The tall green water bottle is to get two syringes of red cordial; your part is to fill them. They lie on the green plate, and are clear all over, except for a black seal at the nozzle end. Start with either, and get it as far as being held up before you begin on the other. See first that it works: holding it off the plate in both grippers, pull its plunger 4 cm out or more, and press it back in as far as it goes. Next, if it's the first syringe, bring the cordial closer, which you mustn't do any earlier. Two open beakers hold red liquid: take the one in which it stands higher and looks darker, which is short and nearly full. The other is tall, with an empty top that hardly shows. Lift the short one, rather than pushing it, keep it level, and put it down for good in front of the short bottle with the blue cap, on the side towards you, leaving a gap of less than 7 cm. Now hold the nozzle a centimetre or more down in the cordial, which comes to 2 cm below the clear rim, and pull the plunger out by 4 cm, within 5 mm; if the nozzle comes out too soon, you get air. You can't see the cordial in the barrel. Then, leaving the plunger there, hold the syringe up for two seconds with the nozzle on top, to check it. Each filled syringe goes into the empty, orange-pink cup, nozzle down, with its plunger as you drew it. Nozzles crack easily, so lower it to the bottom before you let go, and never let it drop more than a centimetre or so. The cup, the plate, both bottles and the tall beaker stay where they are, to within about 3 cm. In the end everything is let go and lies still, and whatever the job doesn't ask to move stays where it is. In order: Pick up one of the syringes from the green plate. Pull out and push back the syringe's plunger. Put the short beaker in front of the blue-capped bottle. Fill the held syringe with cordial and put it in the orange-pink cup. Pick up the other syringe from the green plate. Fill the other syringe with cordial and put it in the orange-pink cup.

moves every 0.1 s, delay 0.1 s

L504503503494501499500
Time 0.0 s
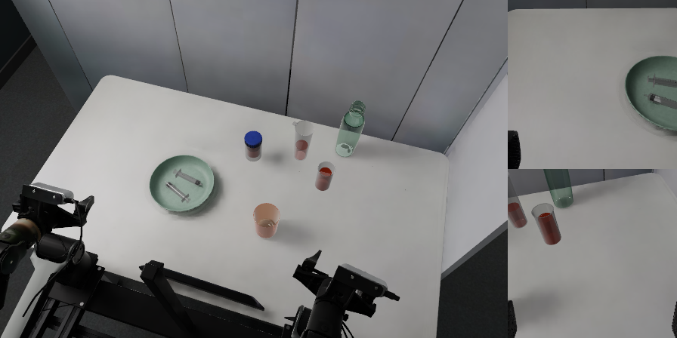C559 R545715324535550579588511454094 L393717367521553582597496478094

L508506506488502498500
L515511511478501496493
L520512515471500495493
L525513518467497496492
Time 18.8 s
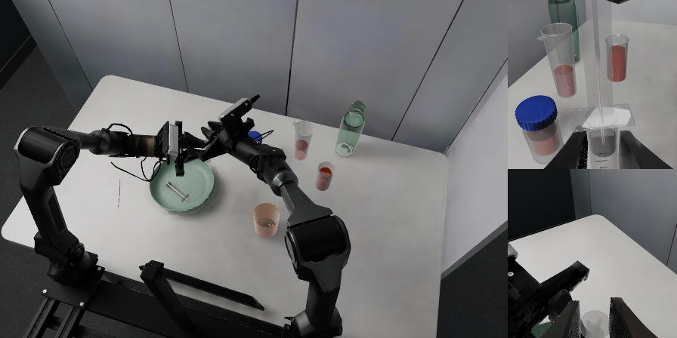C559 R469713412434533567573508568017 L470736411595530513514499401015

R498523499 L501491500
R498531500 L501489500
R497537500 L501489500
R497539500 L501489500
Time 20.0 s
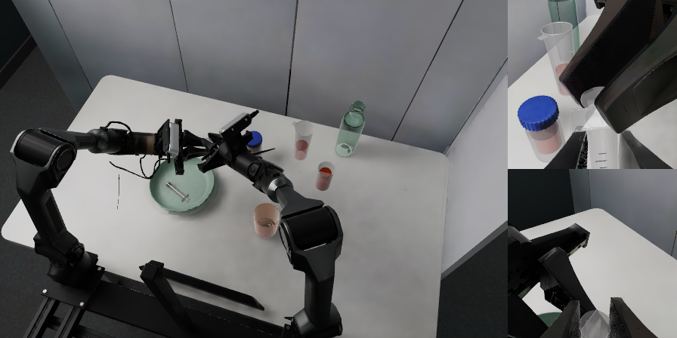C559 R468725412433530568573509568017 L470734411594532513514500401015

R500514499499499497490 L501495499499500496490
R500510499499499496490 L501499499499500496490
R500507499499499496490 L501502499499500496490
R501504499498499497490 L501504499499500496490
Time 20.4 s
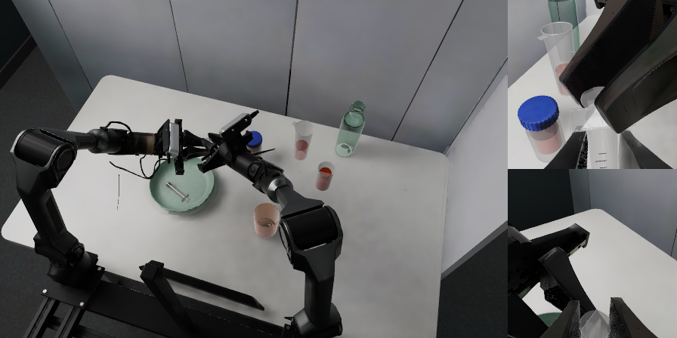C559 R468725412434530568573509567017 L470734411594532513513500401015

R501503500499499497490 L500503499499500497490
R500502500
R498501500
R498501500
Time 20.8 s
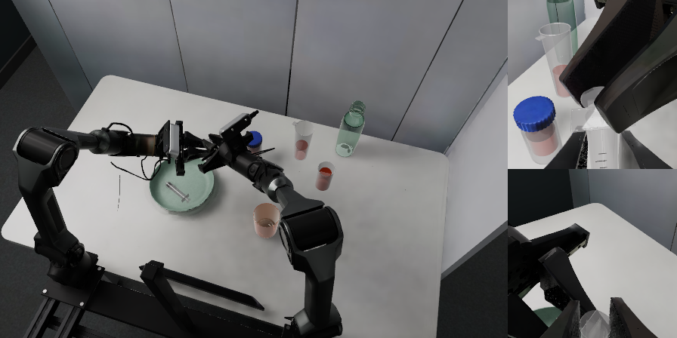C559 R468726412434532568573509567017 L470735411594531512513499401015

hold
hold
hold
hold
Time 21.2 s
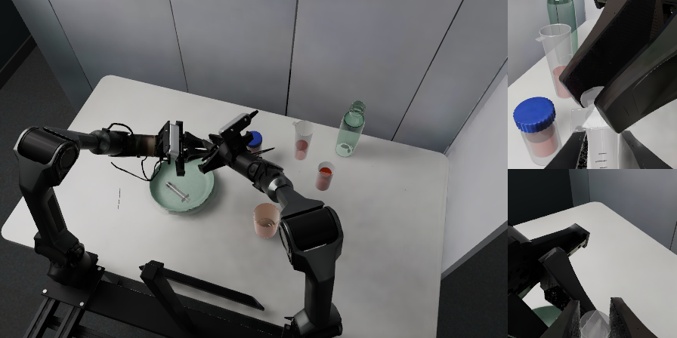C559 R468726412434533568573508567017 L470735411595530513514499401015

hold
hold
hold
R499501500500499500518
R499501500500499500518
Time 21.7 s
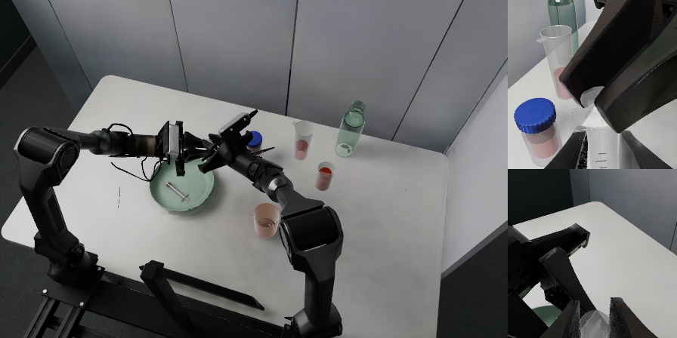C559 R468726412434533568573507568018 L470735411595529513514499401015

R499501500500500501513
L500503501
L499503501
L499503501
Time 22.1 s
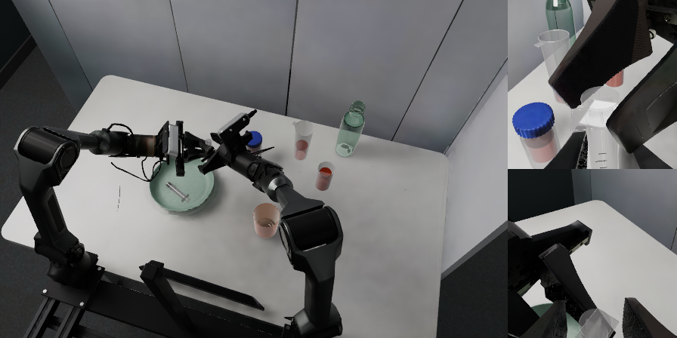C559 R468726411434533567573506568033 L471734410595528512513499401015

L499503501
R506496494 L499503501
R512492487 L499503501
R525487478499501500509 L500503501
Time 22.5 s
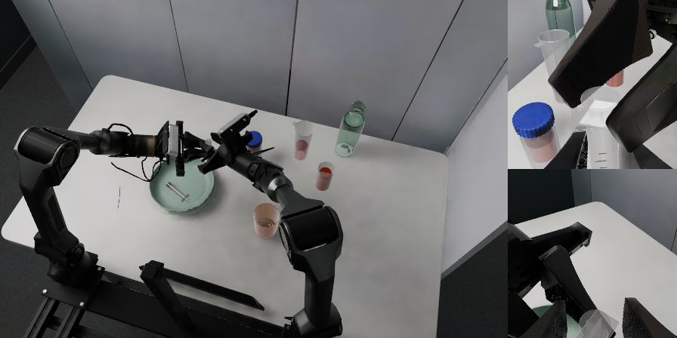C559 R469726411434533567573507568033 L471734410595528512513499401015

R535482472499502500509 L500503501
R549495474498509499510 L499503501
R558510478496516498506 L499502501
R565524484494522496508 L500502501
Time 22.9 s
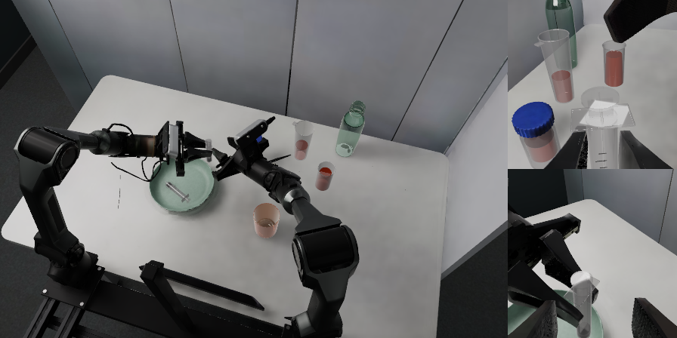C559 R481723403438534570577508564046 L471734410595528512513499401015

R570530489493525495506 L500502501
R572533491492527494508 L500502501
R572534491491527494505 L500502501
R572534490490526494508 L500502501
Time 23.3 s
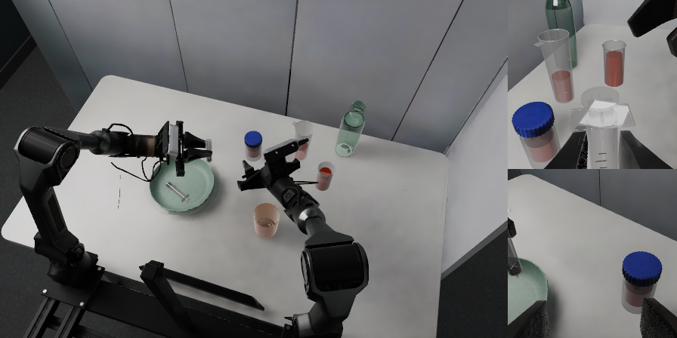C559 R503732399460542581591508540056 L471734410595528512513499401015

R571533489489526494506 L499502501
R571533488488526494508
R570534487488525494506
R563532487488523496507
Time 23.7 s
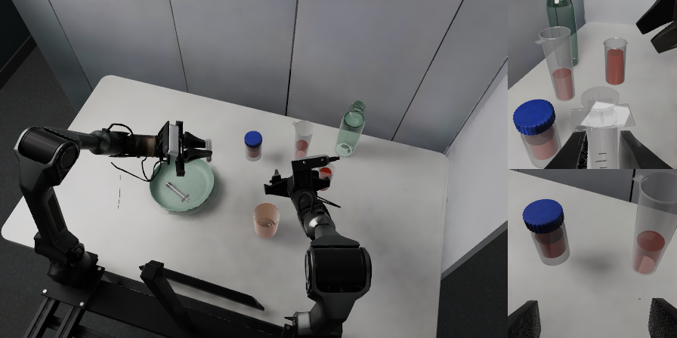C559 R526742397488553584599505511066 L470735410595529512513499401015

R556532487488520497500
R542527488489515498500
R533522490491511499500
R521516493493507500500
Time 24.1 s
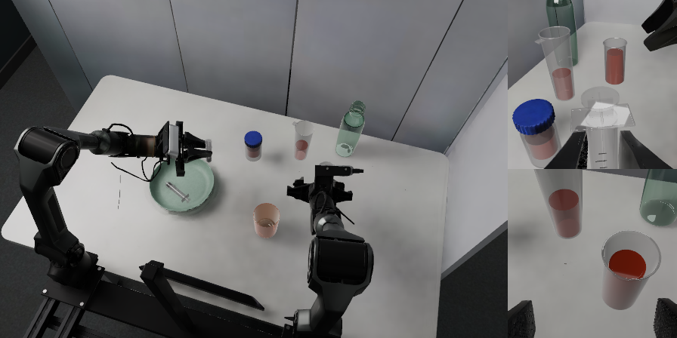C559 R544752393509563577599502487071 L470735410595529512513499401015

R514510495495505500500
R508505498497503500500
R505503499
R503502499
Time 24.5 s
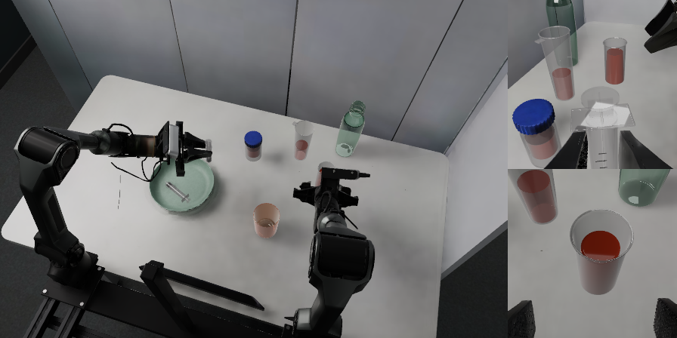C559 R547754392512566575599501483071 L470735410595529512513499401015

R502502499
R501501500
hold
hold
hold
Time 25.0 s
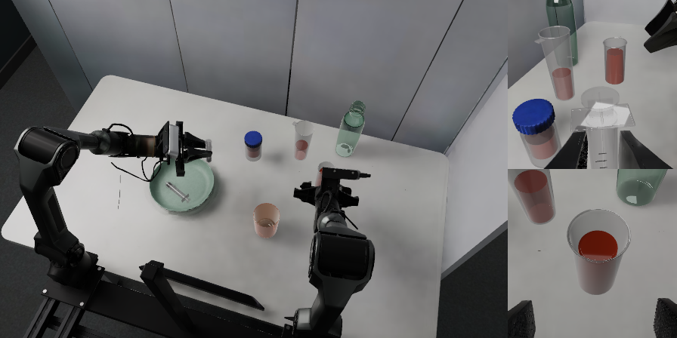C559 R548754392512566574599501483071 L470735410595529512513499401015

hold
hold
hold
hold
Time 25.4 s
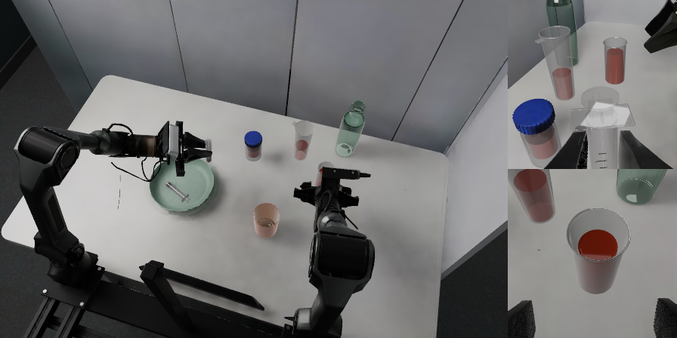C559 R548754392512566574599501483071 L470735410595529512513499401015

hold
R502504506
R504509513
R506515522
R507517529
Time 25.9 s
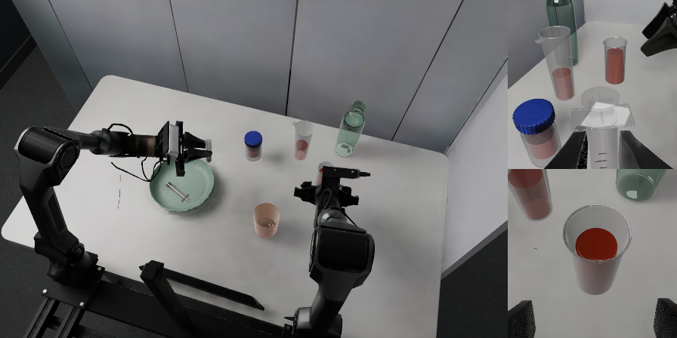C559 R549757394512568573598501482071 L470735410595529512513499401015

R506518532
R505517531
R504515526
R503513522
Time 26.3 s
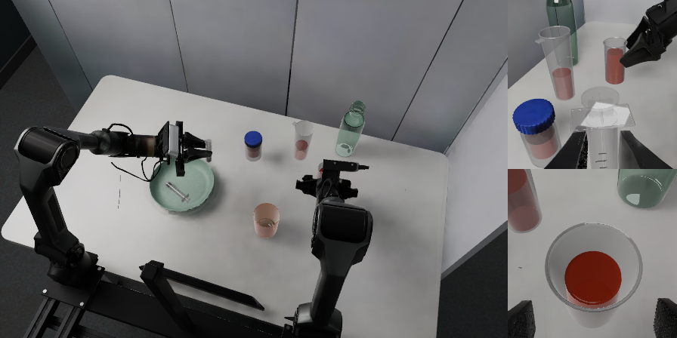C559 R551764404513568572598501482071 L470735410595529512513499401015

R502509517
R502505513
R501502509
R501500507
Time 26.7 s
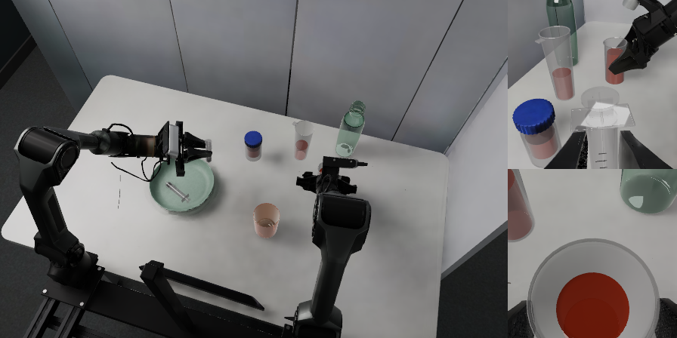C559 R552769409513568572598501482071 L470735410595529512513499401015

R500498505
R500497504
R499497503
R500497502
